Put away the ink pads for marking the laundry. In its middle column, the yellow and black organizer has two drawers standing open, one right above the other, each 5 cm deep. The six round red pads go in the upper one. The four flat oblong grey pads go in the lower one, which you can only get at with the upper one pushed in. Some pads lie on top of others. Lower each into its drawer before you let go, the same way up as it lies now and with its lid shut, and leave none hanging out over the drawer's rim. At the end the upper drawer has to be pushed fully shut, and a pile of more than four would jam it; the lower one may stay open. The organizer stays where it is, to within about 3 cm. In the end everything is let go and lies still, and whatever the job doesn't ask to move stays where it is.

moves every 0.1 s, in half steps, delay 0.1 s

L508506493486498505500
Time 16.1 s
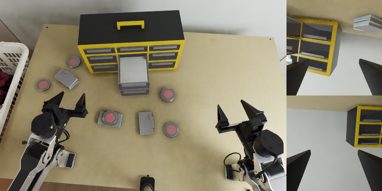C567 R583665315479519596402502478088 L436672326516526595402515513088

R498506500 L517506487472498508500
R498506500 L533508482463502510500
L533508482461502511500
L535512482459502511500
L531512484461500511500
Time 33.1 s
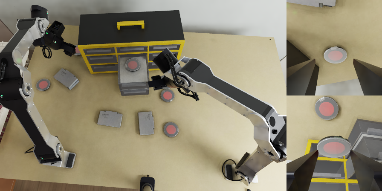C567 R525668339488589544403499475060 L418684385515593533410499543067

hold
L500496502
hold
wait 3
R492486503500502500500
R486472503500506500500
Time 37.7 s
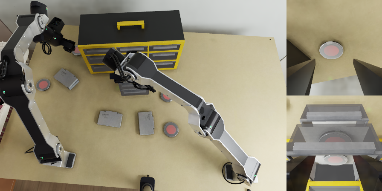C567 R494671346497588547400500493068 L417683389515593534410499543067

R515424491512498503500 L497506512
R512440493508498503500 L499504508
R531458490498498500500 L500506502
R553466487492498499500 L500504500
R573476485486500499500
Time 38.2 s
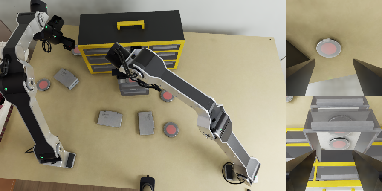C567 R499660344495586551400499492068 L416683391515593534410499543067

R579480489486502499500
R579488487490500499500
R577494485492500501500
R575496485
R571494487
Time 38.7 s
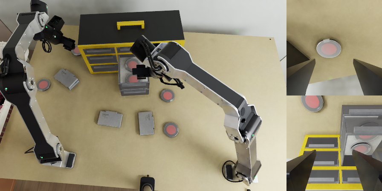C567 R517659342497591542400500493068 L416683391515593534410499543067

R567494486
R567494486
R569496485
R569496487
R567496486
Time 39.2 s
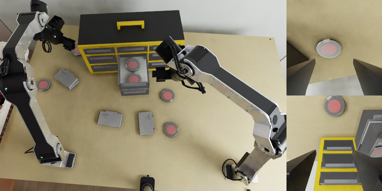C567 R533659339497591541400500493068 L416683391515593534410499543067

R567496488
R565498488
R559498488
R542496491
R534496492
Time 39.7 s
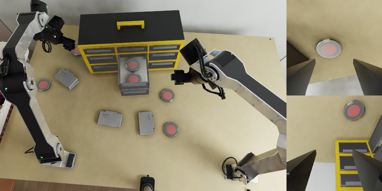C567 R547659337497591541400500493068 L416683391515593534410499543067

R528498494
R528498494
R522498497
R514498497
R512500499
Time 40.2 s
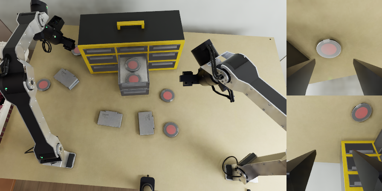C567 R554659336497591541400500493068 L416683391515593534410499543067

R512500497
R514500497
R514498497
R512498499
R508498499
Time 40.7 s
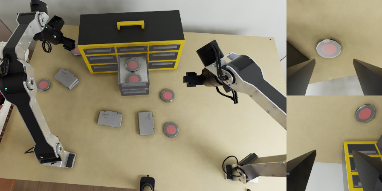C567 R557659335497591541400500493068 L416683391515593534410499543067

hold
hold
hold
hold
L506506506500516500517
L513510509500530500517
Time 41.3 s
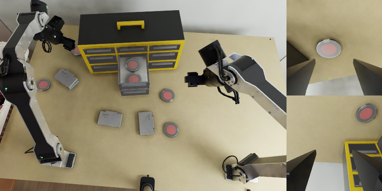C567 R557659335497591542400499493068 L416683391516593534411499545070

L513516513500534500511
L511518515498534500500
L511520513498534498500
L511520513500534498500
L509524511498534500500
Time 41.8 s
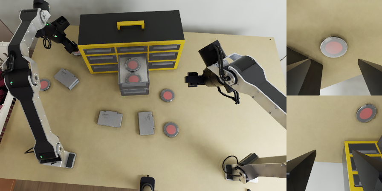C567 R557659335496591542400499493068 L420686394525593527429499571084

L509524511498534500500
L509532513500520500500
L507534510
L506532506
L506524502
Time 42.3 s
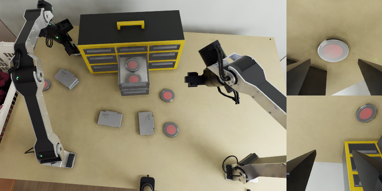C567 R557659335496591542400499493068 L421692396530593522443499582084

L506516502
L504514500
L502514500
L502518498
L502520498
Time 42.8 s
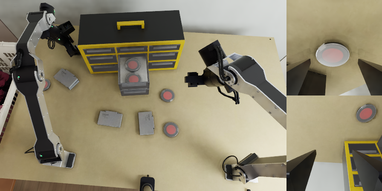C567 R557659335496591542400499493068 L422696396530593522443499582084

L502518498
L502512500
L502506500
hold
hold
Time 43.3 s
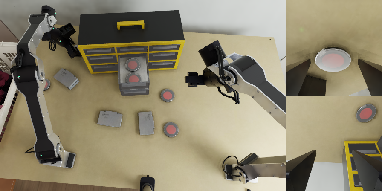C567 R557659335496591542400499493068 L422698396530593522443499582084

hold
R496504496 L502500500498500500468
R494508494 L502500500498500500468
R491512491 L500502500500500500480
R489514487 L500500500500500500491
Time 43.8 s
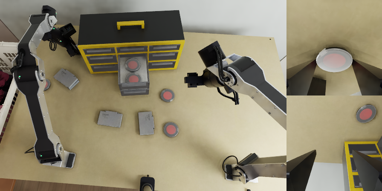C567 R557660335496591542400499493068 L422699396530593522443499582062

R487516485502498500500 L500484498500500500492
R485518483 L500468498500500500492
R485520481504500498500 L503446486
R485522479 L504428476
R489516485 L505438480
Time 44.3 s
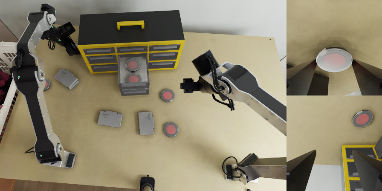C567 R554664331496590543400499493068 L422694394530593520443501582061

R489514485 L506448466504490500490
R487516485 L509454447502482500490
R489514487 L507464455500488500490
R489516485502498500500 L507456457504490502490
R485518483 L507460447504484502490
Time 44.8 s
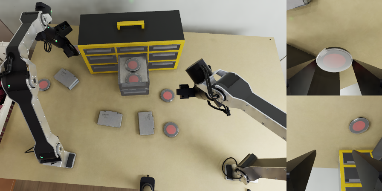C567 R552668328496590544400499493068 L424685385529593523436501577061

R482524477 L510458431502482502490
R485524479502500500500 L511452429504482502490
R485524479 L512450431504482502490
R483524479504498500500 L512452431504482502490
R483524479 L510454431506482502490
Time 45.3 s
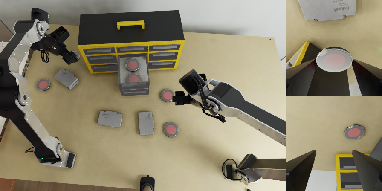C567 R548673324496589545400499493068 L426678370524594526424502565061

R484524477 L510454431506482502490
R485522479 L514454431504482502490
R485522479502500498500 L518454433504482502490
R485522481 L532458438504482500490
R487522483 L540460443504482500490
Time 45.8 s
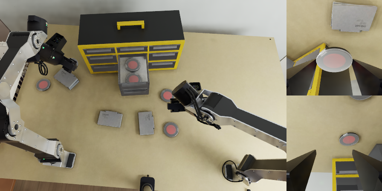C567 R544678319495588547400498493068 L430669356518593531413501550061

R489520485 L555464456504484502490
R489518487502500498500 L564468468504484502490
R489516487 L575476481504486502490
R491516487 L578482491502488502490
R495512492 L578486497502488500490
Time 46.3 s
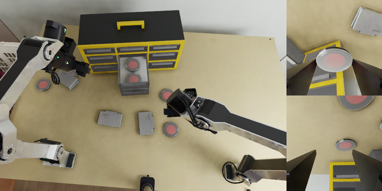C567 R541681316495588548400498493068 L443663348512593534406500533061

R498508496 L570486503502488500490
R498504498 L550494503500494502490
R498504498 L540494503500494502490
L536494504500492500490
L536494504502494500490
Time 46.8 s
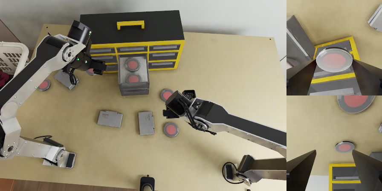C567 R541682316495588548400499493068 L456661348508593536403500523061

L528496502500496502490
L518498503
L514496503500498500490
L512496503502496500490
L514496503502496500490
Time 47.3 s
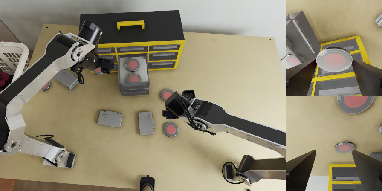C567 R541683316496588548400499493068 L462660348507593536402500519061

L516496503
L516496503500496502490
L512496501
L506496502
L502498502
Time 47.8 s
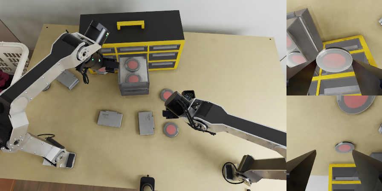C567 R541683316496588548400499493068 L465660348505593537401499516061

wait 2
L498498502
L498498502
hold
R497502492500500500518 L514496501500496500490
R493504486500500500518 L528496502500492500490
R488508477500498500511 L550496503500490500490
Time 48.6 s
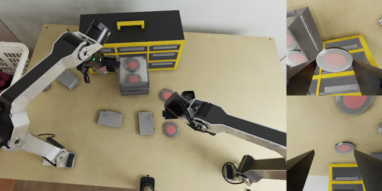C567 R540683315496588548400499493079 L466659349504593537401499514061

R488510475 L560496502500488500490
R488512469 L570496501500486500490
R486514465 L572496503498486500490
R483518461 L576500505498486502490
R484520463 L575504507498486502490
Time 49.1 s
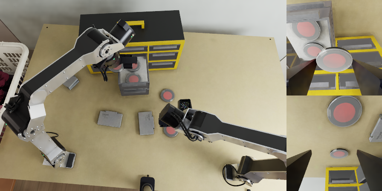C567 R537685308495587548400498493085 L480657349500593538400500499061

R486524465 L571520513498492502490
R486526467 L565532520498494502490
R490530473 L538550528
R493528478 L516556529
R497522486 L501544522
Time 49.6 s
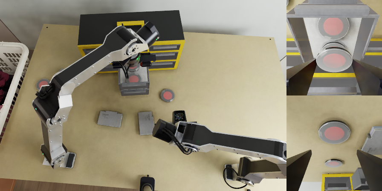C567 R533691300495588548400498493085 L493662353497593537400499492061

R497518492 L493532522
R500516496 L496524524
R500516498 L496522526
R502514498 L497520520
R502510498 L499512514
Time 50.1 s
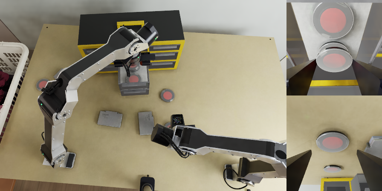C567 R532695299495588548400499492085 L493668358495593537400498492061

R502508500 L501510510
R500508500 L501512510
R500510500 L501514510
R502512500 L499516510
R502510500 L499514508
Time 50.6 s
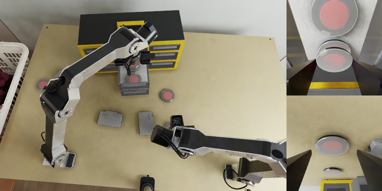C567 R532697299495588548400499492085 L493670361495593537400498492061

R502506500 L498510504
L498508500
L500506498
L500504498
hold
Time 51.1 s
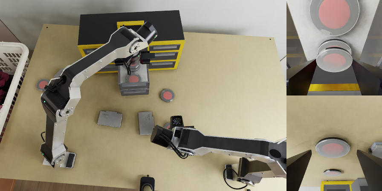C567 R532698299495588548400499492085 L493671362495593537400498492061

hold
hold
hold
hold
hold
R500500500500500500468 L500500500500500500514
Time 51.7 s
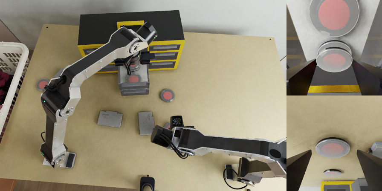C567 R532698299495588548400499492085 L493672362496593537400498492061

R500500500500500500468 L500500500500502500511
R500500500500500500480 L500498500500500500507
R500502500500500500494
R500496500500500500494 L500482494
R500490500500500500494 L501468488
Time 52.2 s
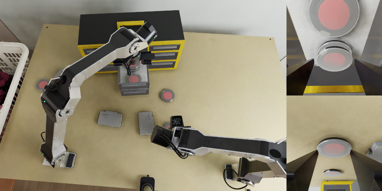C567 R532698299495588548400499492060 L493672362496593537400498492071

R500482500500500500504 L502448474
R500478500 L506434462
R496480500 L506446470
R494474502 L482454475506502498500
R494470504 L454460475
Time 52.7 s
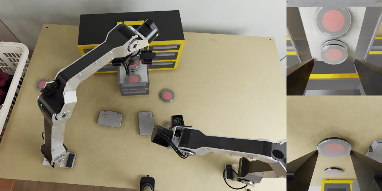C567 R533696298497588547400500493060 L493663356496593536400499492071

R489462509 L430468478
R487458513 L423474489
R483454519 L420488495
R479450523 L420496497
R476452526 L422502497
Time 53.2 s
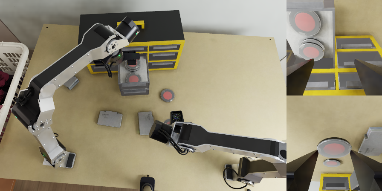C567 R531688301497588548400500492060 L477659353495593537400498493071

R476456526 L424504497
R476460528 L428506497
R476462530 L428510499
R474462532 L428514499
R474462532 L428516497
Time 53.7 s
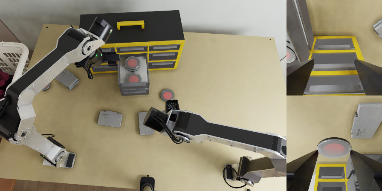C567 R526679307496587548400499492060 L460661353496593537400498493071

R474464530 L428518497
R474464530 L430518497
R478468528 L430520497
R478470528 L430520497
R481472523 L430520499
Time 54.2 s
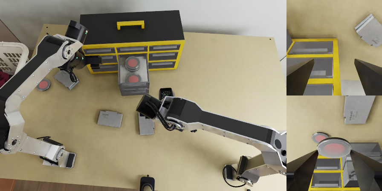C567 R520671313496587548400499492060 L444666353496593537400498493071

R481474521 L430520499
R485478519 L430522499
R487480517 L430522497
R489482515 L430522497
R489482515 L430522497
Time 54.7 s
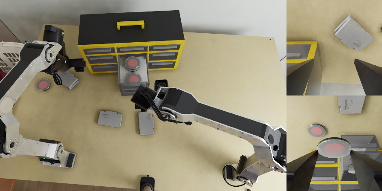C567 R517667317496587548400499492060 L428672353496593537400499493071

R491484513 L430522499
R491484513 L432522498
R495490508 L432524498
R498494504 L432526498
L432528496
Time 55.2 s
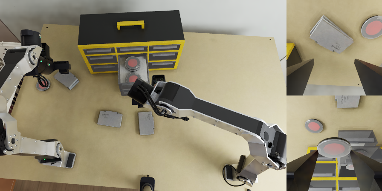C567 R515664320496587549400499492060 L412676353496592538400499493071

R502496502 L438526496
R502496502 L456520497
R502496500 L464516498
L470516500
L470514500
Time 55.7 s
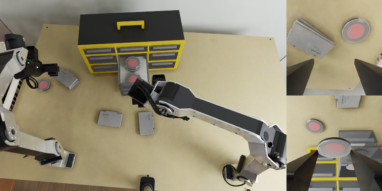C567 R515664320496588548400499492060 L401680352496593538400499493071

L476512500
L484508501
L488506501
L488506501
L484506501
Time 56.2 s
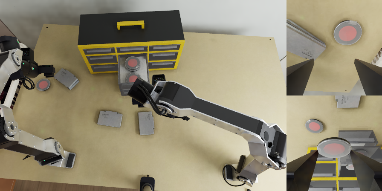C567 R515664320496588548400499492060 L396682352496593537400499492071

L484506501
L486506501
L490502503
L496500504
L498498504
